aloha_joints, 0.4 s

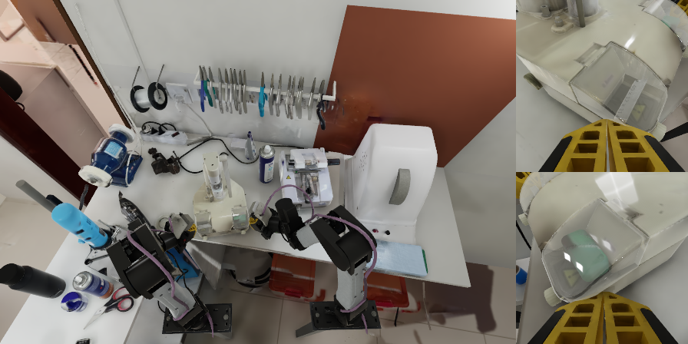R joints 31 112 37 40 -30 -18, 314 58 37, 35 80 -49, 91 -40 -1, 0. L joints 37 101 36 -16 61 80, 288 268 48, 59 -65 -48, -74 -67 -1, 0. Camera -91 49 1000, 54 -2 -84, -2 -100 0
[0.652, 1.760, 0.626, -0.282, 1.069, 1.399, 0.00, 0.546, 1.951, 0.646, 0.702, -0.529, -0.320, 0.00]

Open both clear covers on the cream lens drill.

[0.647, 1.677, 0.614, -0.382, 1.068, 1.416, 0.00, 0.587, 1.840, 0.641, 0.625, -0.484, -0.281, 0.00]
